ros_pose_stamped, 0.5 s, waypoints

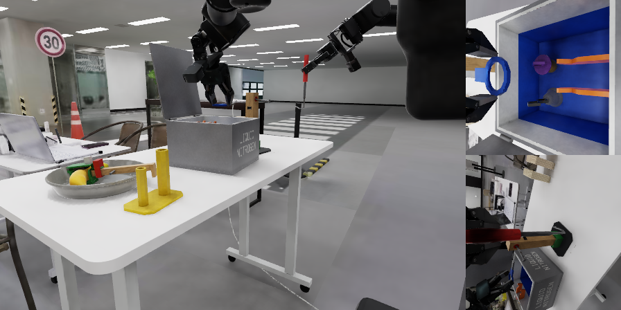R 403 -245 320, 62 45 -64, -58 82 1, 18. L 553 94 204, 8 -46 -88, 98 18 0, 52. Camera -48 826 240, 59 -78 -23, -80 -60 0
right_pose: {position: {x: 0.4033, y: -0.2448, z: 0.3202}, orientation: {x: -0.272, y: 0.864, z: 0.132, w: 0.402}}
right_gripper: {position: 0.0183}
left_pose: {position: {x: 0.5529, y: 0.0942, z: 0.2040}, orientation: {x: 0.621, y: 0.746, z: -0.155, w: 0.185}}
left_gripper: {position: 0.0520}

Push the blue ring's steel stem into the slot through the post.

right_pose: {position: {x: 0.4034, y: -0.2449, z: 0.3203}, orientation: {x: -0.272, y: 0.864, z: 0.132, w: 0.402}}
right_gripper: {position: 0.0042}
left_pose: {position: {x: 0.5628, y: 0.0205, z: 0.1875}, orientation: {x: 0.703, y: 0.670, z: -0.175, w: 0.164}}
left_gripper: {position: 0.0378}
